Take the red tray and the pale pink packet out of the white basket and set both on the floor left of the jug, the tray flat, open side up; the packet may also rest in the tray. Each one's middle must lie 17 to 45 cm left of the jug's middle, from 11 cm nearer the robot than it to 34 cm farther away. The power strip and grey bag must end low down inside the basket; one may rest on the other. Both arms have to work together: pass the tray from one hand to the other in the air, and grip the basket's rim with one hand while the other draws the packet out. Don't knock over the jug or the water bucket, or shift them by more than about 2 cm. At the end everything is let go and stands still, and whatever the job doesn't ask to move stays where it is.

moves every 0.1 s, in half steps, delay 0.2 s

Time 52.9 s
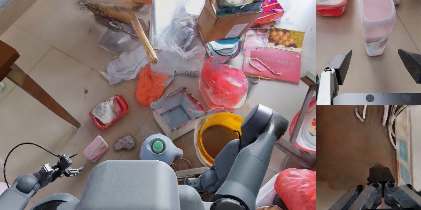C568 R548841279485599503496496600000e592690314 L405830312551571549565506424075e365707216

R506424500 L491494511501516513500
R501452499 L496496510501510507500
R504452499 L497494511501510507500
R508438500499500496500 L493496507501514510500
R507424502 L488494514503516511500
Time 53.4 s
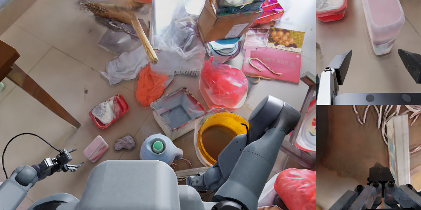C568 R550827280486599503496496600000e594676315 L403829314550575544555512417075e362705221

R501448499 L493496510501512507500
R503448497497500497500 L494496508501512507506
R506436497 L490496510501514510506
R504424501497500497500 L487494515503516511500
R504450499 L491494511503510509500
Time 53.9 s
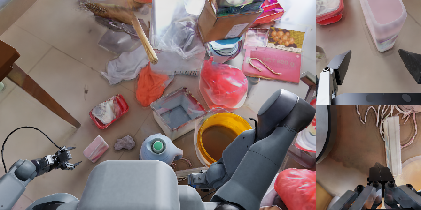C568 R551813280489599502496497600000e596662313 L401828316549578540544517412078e361703224

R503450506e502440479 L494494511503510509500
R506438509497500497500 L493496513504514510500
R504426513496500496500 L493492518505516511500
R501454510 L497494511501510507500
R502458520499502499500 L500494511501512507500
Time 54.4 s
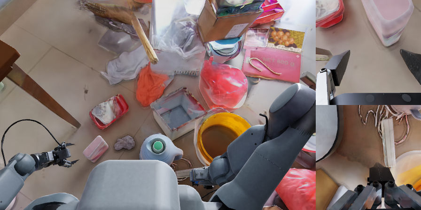C568 R552796282491600499496501600000e595642307 L398827320545582536531524408080e360702228

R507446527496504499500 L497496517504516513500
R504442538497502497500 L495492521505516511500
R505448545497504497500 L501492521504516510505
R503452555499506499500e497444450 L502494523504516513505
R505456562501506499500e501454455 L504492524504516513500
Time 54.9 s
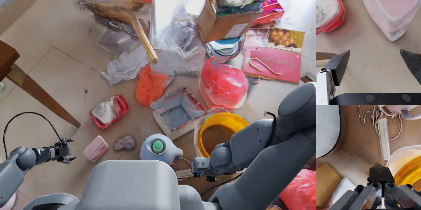C568 R553784287493600494499506600000e592625299 L397826323542585532516528405082e359702231

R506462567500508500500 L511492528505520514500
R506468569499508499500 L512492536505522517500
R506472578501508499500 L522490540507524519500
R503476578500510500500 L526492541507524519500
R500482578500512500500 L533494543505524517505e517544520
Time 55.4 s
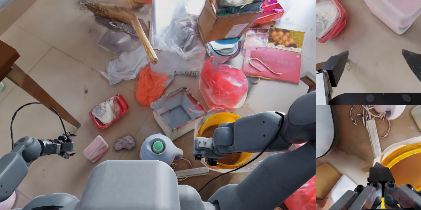C568 R555775301493600493506508600000e591616291 L398824330535589529497532405085e360705235

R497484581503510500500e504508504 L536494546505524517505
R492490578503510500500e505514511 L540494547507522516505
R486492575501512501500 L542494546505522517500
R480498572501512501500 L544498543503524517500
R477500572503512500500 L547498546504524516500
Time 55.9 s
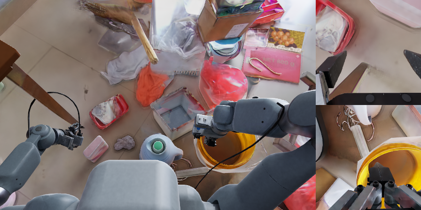C568 R553771320491599493517508598000e589617293 L406823341523594526469533411091e365716243

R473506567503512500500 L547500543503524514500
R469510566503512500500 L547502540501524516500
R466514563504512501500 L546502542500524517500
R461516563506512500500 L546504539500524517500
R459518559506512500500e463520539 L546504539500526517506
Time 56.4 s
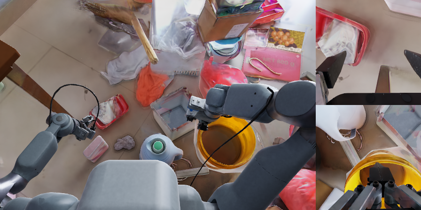C568 R547772335490599496527506596000e585620300 L416823351515596524448528419091e371725253

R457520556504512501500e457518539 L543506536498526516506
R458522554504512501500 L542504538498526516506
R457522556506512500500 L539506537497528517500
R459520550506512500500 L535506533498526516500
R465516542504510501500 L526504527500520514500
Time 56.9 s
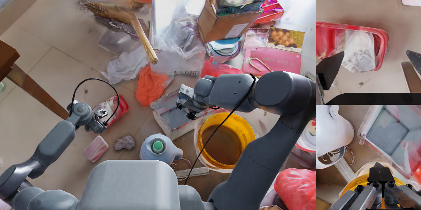C568 R536777351489599502539502592000e577626309 L429825361504598521426517435098e381732268

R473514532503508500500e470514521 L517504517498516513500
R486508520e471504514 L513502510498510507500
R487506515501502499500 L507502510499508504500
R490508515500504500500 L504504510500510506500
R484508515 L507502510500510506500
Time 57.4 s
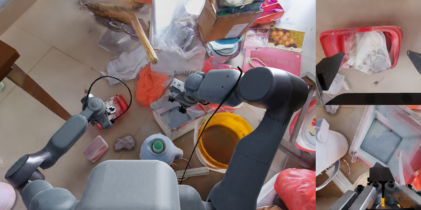C568 R530780358488599506545500589000e571630314 L433825365499598520417510445098e387734276

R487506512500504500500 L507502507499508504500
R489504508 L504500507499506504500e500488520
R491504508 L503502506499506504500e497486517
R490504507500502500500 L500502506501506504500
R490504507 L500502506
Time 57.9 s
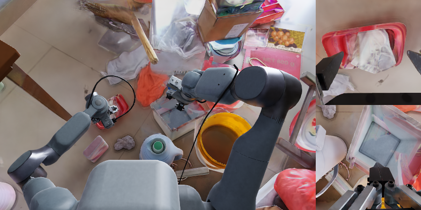C568 R527781361488599506547500588000e570632316 L435825367496598520414507450098e388734279

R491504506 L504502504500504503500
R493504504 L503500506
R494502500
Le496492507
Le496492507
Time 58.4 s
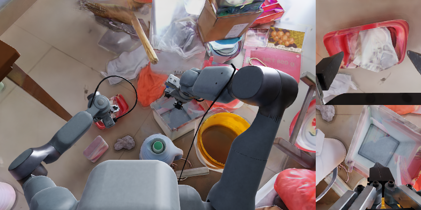C568 R526781363488599506548500588000e568633317 L436825368495598521413506452098e389733281

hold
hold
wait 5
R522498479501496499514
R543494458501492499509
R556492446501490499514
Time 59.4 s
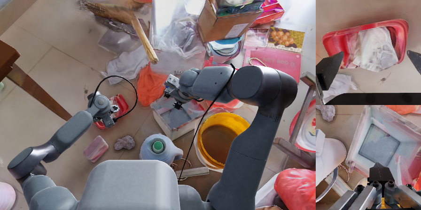C568 R526781362488599506547500588001e569632316 L436825368495598520412505452098e388732282

R553492446501490499508
R551490443499488499514
R551490443499488499510
R549490444499488499515
R549492441500488497511
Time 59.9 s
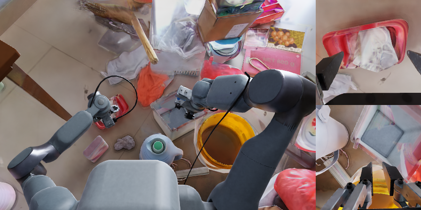C568 R539779349489599506537498593023e577626309 L436825368495598520412505452098e388732282

R544494439500486497516
R539498434500486497511
R531504431500486497515
R525506428501486499510e529494475
R516510424501484499509e530500479
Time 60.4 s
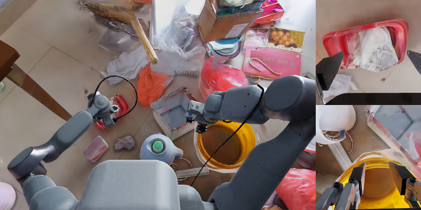C568 R550779334492600505524497597044e583621303 L436825368495598520412505452098e388732282

R508514422499486499505
R500518422499486499506
R496520426501486499500
R489524422501486499505
R487526421500486500500
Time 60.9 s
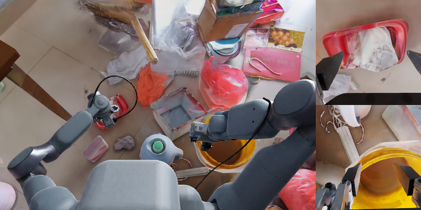C568 R552782319493600506512495599055e587622300 L436825368495598520412505452098e388732282

R489532422500488500505e517540520
R490536426500488500500e519552526
R489544430499490501505
R490548438500490500500
R495554446501492501500
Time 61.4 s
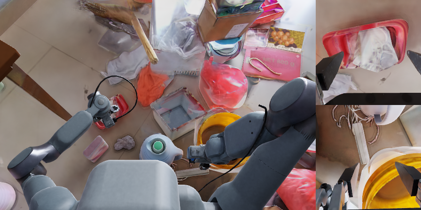C568 R550791301493599508500492600062e589633307 L436825368495598520412505452098e388732282

R497560450500494503500
R501566460500496503500
R503568472
R503570483500498503500
R504572490
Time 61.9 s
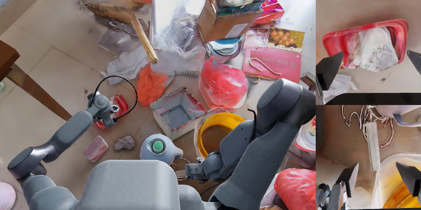C568 R549804291492599509494491599063e590650314 L436825368495598520412505452098e388732282

R504546496e513552502
R501540499501500501500e514546497
R500542500
R503546500503500503500
R500526503
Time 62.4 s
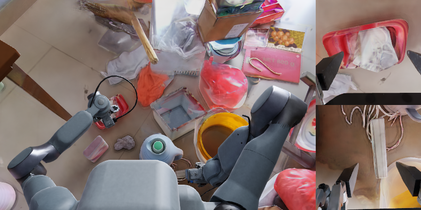C568 R550819289490599509493490599063e591666317 L436825368495598520412505452098e388732282

R501522501
R499522501
R500522500
R499518501
R499516501
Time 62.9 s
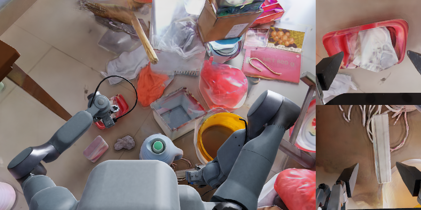C568 R550825288489599510493489599063e591674317 L436825368495598520412505452098e388732282

R497514503
R499514501
R499514501
R497510500
R496504501
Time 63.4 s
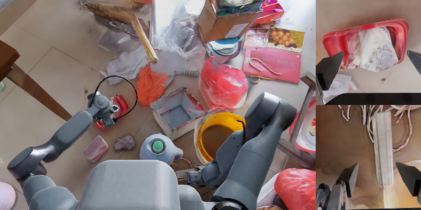C568 R550829288489599510493489599063e590677318 L436825368495598520412505452098e388732282

R497500503
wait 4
R498522513500498500500
R495546524500496500500
R494556528
R495552524500498500500
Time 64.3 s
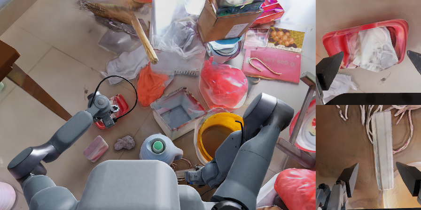C568 R549834291489599510492489599063e589681318 L436825368495598520412505452098e388732282

R498538516
R498532510
R497528506
R496526504e474520508
R497522503e473516509
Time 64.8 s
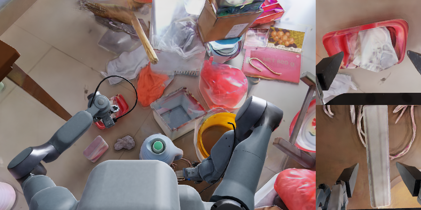C568 R549843295488599510491489599064e585687319 L436825368495598520412505452098e388732282

R501512501
R506512497
R503514497
R500516497
R497516500e476512507
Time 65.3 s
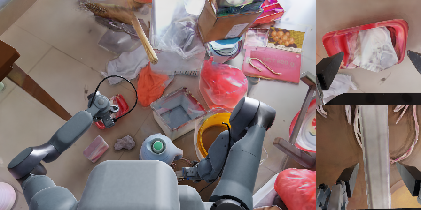C568 R548847296488599510491489599064e581691321 L436825368495598520412505452098e388732282

R496514499e473510509
R501508499500498500460
R507504496500498500460
R504502496500500500460
R503500497500500500464
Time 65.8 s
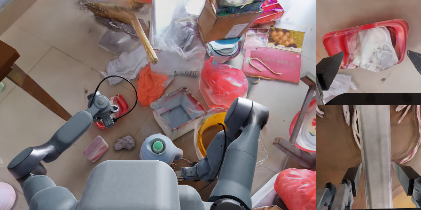C568 R547849296488599510491489599046e578693322 L436825368495598520412505452098e388732282

R503500497499500499464
R503500497499500499464
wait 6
R500476483
R499452467
R495426455
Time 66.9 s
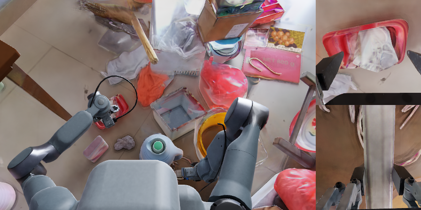C568 R548848295489599510490489599037e579690322 L436825368495598520412505452098e388732282

R494410448
R497394453
R498386460
R502378479499504501490
R504376487496506499490e537376472
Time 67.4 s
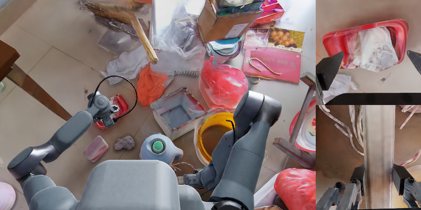C568 R549829285489599509490489599037e583678321 L436825368495598520412505452098e388732282

R504376496494506497490e536362460
R501376499494506500490
R501380513494508500490
R502386526494510500490
R502398554496510499490
